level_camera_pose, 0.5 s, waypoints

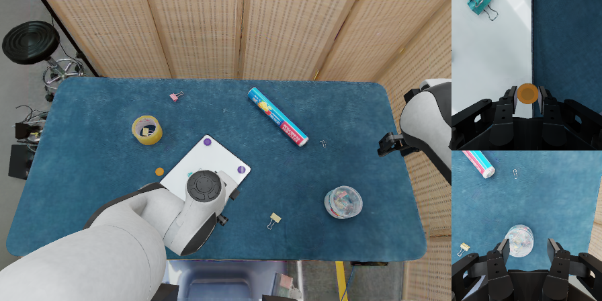R 432 570 225, 0 100 0, 100 0 2, 50. L -45 800 105, -2 100 -2, 75 0 -66, 28. Camera 861, 1 93 37, 100 -1 0
R608642306500600500600500502050 L489700276498600498575500434028

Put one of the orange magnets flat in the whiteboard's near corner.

R608643306500600500600500502050 L478703270500600500572500431000
